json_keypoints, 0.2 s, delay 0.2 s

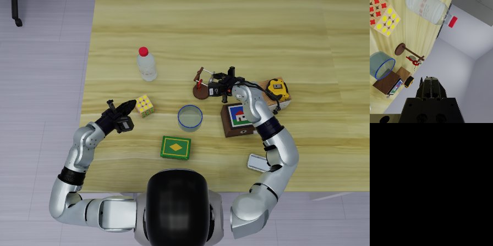R 416 -80 175, 59 50 -64, -69 -11 -72, 20. L 318 161 192, 77 -59 -25, 48 26 84, 0. Camera -32 7 975, 35 0 -94, 4 -100 2
{"right": {"points": [345.7, -140.0, 251.5, 429.9, -77.9, 189.4, 402.5, -82.4, 160.7]}, "left": {"points": [225.7, 232.3, 221.7, 322.3, 163.7, 200.1, 312.8, 158.5, 183.3]}}

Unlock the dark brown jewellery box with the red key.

{"right": {"points": [343.3, -93.1, 262.9, 408.8, -37.4, 176.9, 388.4, -61.6, 154.5]}, "left": {"points": [225.6, 232.3, 221.6, 322.2, 163.6, 200.0, 312.6, 158.4, 183.2]}}
